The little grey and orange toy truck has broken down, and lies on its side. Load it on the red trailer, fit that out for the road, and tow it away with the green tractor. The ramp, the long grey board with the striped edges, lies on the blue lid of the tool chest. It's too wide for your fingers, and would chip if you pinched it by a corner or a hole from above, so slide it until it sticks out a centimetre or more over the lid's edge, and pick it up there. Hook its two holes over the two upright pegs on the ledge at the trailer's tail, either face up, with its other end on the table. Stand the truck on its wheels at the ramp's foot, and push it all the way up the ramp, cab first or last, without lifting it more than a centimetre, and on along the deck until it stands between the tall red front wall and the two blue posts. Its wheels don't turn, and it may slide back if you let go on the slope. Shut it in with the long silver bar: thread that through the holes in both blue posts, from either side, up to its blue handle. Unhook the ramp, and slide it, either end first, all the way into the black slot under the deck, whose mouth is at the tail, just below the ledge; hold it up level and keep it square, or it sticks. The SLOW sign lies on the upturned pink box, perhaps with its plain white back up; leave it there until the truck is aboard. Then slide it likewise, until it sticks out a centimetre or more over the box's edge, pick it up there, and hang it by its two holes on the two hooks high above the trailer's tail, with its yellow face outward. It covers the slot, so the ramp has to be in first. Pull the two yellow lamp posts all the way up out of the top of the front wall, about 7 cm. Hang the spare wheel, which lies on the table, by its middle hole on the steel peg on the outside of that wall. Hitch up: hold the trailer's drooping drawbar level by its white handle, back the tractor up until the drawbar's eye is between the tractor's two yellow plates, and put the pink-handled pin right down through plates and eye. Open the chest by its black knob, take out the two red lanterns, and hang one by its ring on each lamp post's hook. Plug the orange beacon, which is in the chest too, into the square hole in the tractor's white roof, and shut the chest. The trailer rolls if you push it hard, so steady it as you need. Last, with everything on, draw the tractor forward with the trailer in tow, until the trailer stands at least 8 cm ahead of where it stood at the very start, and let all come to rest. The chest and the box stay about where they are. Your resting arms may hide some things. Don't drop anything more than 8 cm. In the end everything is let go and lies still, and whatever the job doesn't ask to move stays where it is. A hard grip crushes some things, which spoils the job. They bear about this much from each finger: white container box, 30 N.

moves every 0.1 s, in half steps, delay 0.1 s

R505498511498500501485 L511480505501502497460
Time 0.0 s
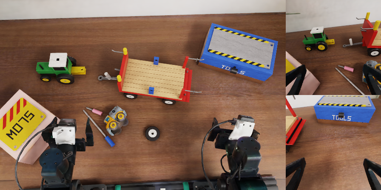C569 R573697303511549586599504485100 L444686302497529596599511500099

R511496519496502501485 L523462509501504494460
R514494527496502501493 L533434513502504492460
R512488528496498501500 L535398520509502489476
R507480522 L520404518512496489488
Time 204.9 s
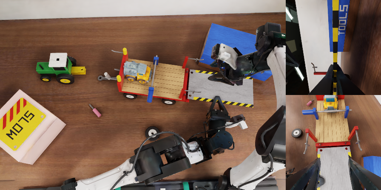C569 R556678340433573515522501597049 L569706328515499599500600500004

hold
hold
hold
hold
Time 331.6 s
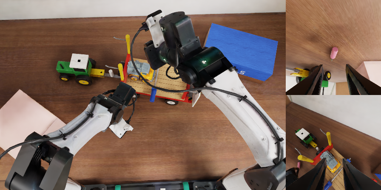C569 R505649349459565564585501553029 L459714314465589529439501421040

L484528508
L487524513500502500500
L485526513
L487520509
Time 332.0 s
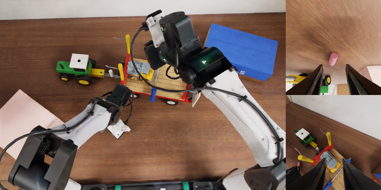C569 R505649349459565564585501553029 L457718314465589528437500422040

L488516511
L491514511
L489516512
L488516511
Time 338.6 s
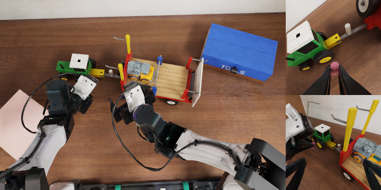C569 R483680324447532579584502555098 L449699336518561577584531455013

R515524490498502494500 L523452540511456456500
R515524490498502494500 L526450545508454456500
R509518492 L525450561509454460500
R504506495 L523440576513454462500
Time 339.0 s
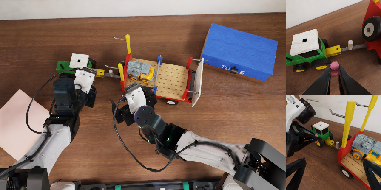C569 R485683324449534579584501554098 L454695341515555582595514473013

L519454581514462471500
L515472575513472479500
L508482555508480487500
L509488545507488493500
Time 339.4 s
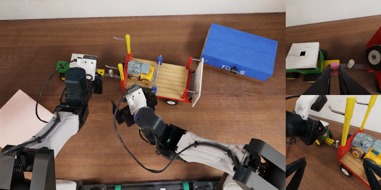C569 R485684323449534579584501554098 L456695352508552585599502489013

L513482544510492493500
L515484543509496496500
L515482536509496496500
L515480529511496498500
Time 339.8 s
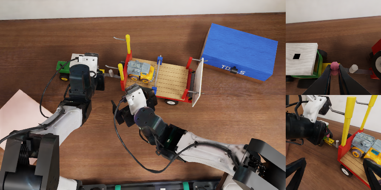C569 R485684323449534579584501554098 L457697355507552585600501492013

L514478524511498498500
L515482521508498497500
L514488520508498497500
L515490519508498497500
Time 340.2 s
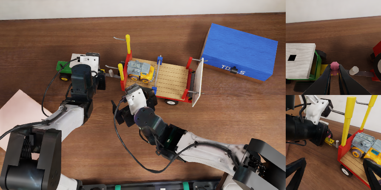C569 R485683323449534579584501554098 L458699356507551585600501492013

L514486517508498497500
L512484514506498498500
L511482512506498498500
L511482512506498498500
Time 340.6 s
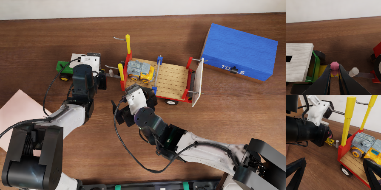C569 R485683323449534579584501554098 L458699357507551586600501492013

L511482512506498498500
L511482512506498498500
L508482512506498498500
L503484512506498498500
L502486511
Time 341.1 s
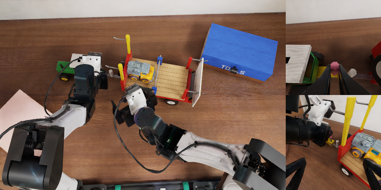C569 R485683323449534579584501554098 L459698358506549587600500492013

L502492506
L501496502
hold
hold
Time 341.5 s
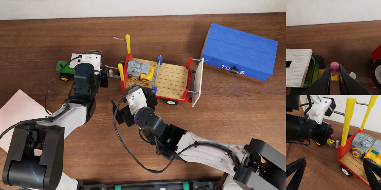C569 R485683323449534579584501554098 L459697358506548587600500493013

hold
L500502500
L499506503
L498510501
L498514501498498501500
L498512501
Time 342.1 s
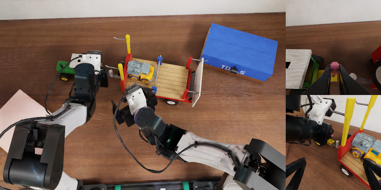C569 R485683323449534579584501554098 L459698359506548588600500493013

L496512501
L496512501
L496512501497498499500
L494512499
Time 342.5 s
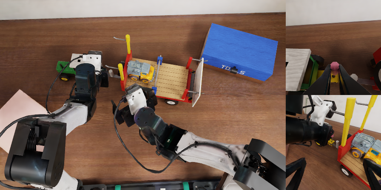C569 R485683323449534579584501554098 L459699359506548588600500493013

L496508498
L496504498
L494502499
L494504499
L497504499
L497504499
L497502499
L497502499
hold
hold
hold
hold
L496502498
L494504499
L496504498
L498504497
L499504498
L499504498
L499504498
L499504498
L499504498
L499504498
L499504498
L501504497
L501504497
L501502497
L501502497
hold
L499504498
L499502498
L499504498
L501502497
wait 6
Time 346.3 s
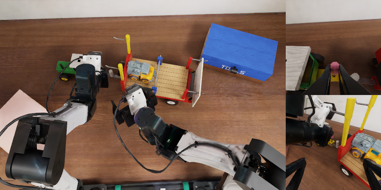C569 R485683323449534579584501554098 L459700359505549587600500494013

hold
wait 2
L500502500
L498506501
L498512501
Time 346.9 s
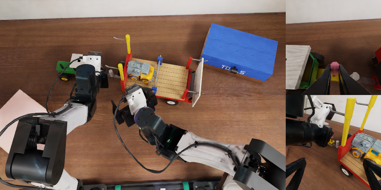C569 R485683323449534579584501554098 L459700359505549587600500494013

L498516501
L497514499
L497510499
L498504501
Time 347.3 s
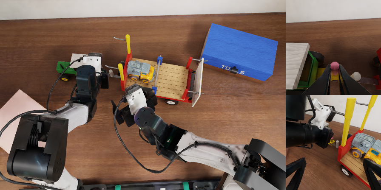C569 R485683323449534579584501554098 L459702359505549587600500494013

hold
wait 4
L501500494
L505500489
L505500489
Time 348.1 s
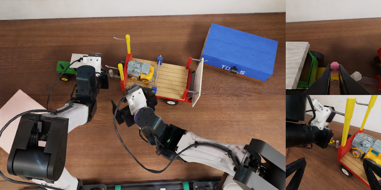C569 R485683323449534579584501554098 L459703359505549587600500494013

L503500491
L503500491
L504500492
L506500491
L504498492
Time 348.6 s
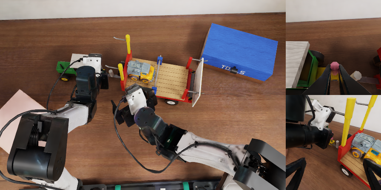C569 R485683323449534579584501554098 L459703359505549587600500494013

L503498493
L502494496
L501492497
L502492499
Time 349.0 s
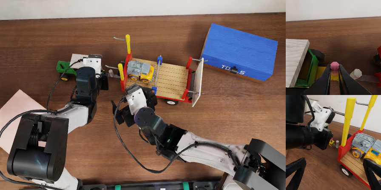C569 R485683323449534579584501554098 L459703358505549587600500494013

L502494499
L500496500
L501496502
hold
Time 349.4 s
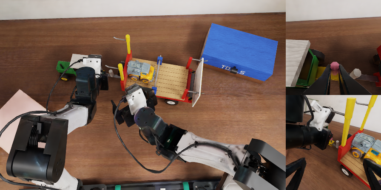C569 R485683323449534579584501554098 L459703358505549587600500494013

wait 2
L501500502
L501504502
L501506502500502500500
L501510502
L501512504500504500500
L501516504
L502516503
L501518502
L498518501
L501520502
L501520502
L498520501
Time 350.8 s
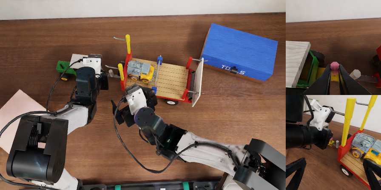C569 R485683323449534579584501554098 L459702358505548588600500494013

L498516501
L500512500
L502506499
hold
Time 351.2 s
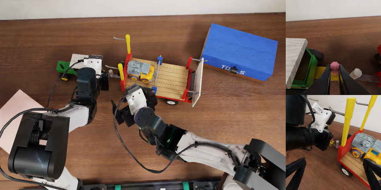C569 R485683323449534579584501554098 L459704358506549587600501493013

hold
hold
hold
L500504500
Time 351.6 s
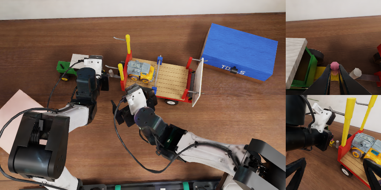C569 R485683323449534579584501554098 L459704358507549587600500492013

L498508501
L497510499
L497510499
L497510499
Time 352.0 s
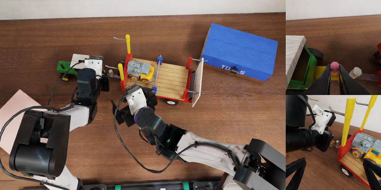C569 R485683323449534579584501554098 L460706358507549587600500492013

L496510501
L496510501
L497510499
L497510499
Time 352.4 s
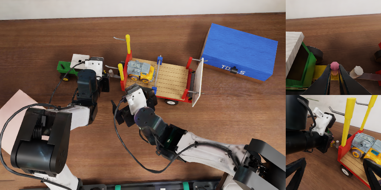C569 R485683323449534579584501554098 L460707358508548587600500491013

L497514499
L496514498
L496512498
L496510498
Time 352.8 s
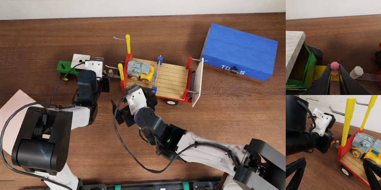C569 R485683323449534579584501554098 L460707358508548588600500491013

L496510498
L496510498
L496510498
L496510498
L496510498
L497508499
L497506499
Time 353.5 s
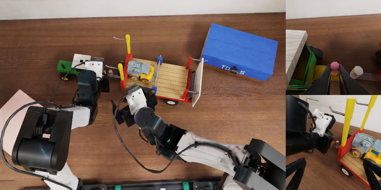C569 R485683323449534579584501554098 L460708358508548587600500491013

L497504499
L497504499
L497504499
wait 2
R524492500497504499495 L499502498498500501514
R549484501497508499495 L500502500498502501513
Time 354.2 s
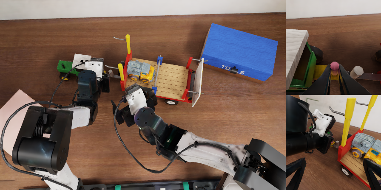C569 R485683323449535579584500554097 L459709358507549587600500492018

R573472501496514501490 L498488482500502500508
R584468506496516501490 L497458471507502500500
R566480511497516502490 L500452471509502499500
R566482511495516503490 L500442471512502499500
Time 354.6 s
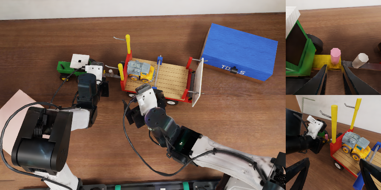C569 R496677322453535581586501550083 L458712353507554584600500492026

R576488509493518500490 L500436468512502499500
R569488509494516502490 L501440473511502498500
R567478510498516504490 L503446491513502498500
R573484508493516500490 L504458499512502499500
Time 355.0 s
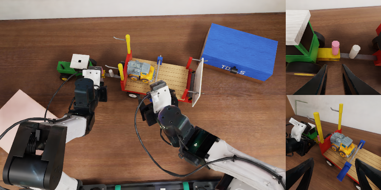C569 R506673322458537583590501544067 L458707348507553585600500492026

R563492508493514500490 L506468501509502499500
R563480508495514503490 L504466502511502498500
R571482508494514502490 L505464504511502498500
R562482509495514503490 L505464504511502498500
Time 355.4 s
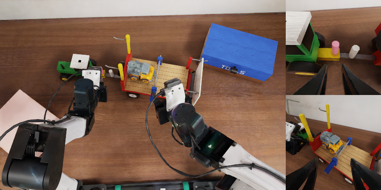C569 R516671322464540584592501539054 L458708348507553585600500492026

R560474510498514504493 L505468504509502499500
R566476508494514502500 L504482502
R560470510497512502500 L503492501
R563462510501516504500
